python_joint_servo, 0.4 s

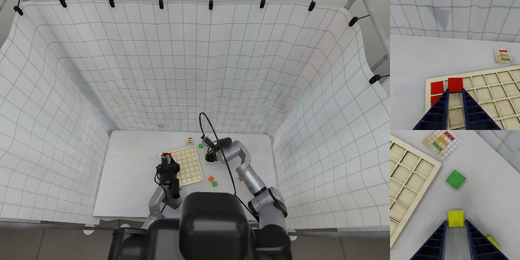R joints -44 -20 30 -73 -39 68 -103, 478 -59 24, 32 34 -88, 73 -68 0, 30. L joints 1 10 -25 -104 -37 45 38, 436 173 45, 86 10 -51, 13 -99 2, 22. Camera 58 14 1244, 42 1 -91, 2 -100 0
right.servo_j([-0.775, -0.355, 0.525, -1.280, -0.681, 1.194, -1.806])
right.gripper.move(0.030)
left.servo_j([0.026, 0.171, -0.432, -1.819, -0.645, 0.788, 0.664])
left.gripper.move(0.022)

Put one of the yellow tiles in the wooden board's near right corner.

right.gripper.move(0.029)
left.servo_j([-0.061, 0.151, -0.513, -1.637, -0.933, 0.861, 0.314])
left.gripper.move(0.012)
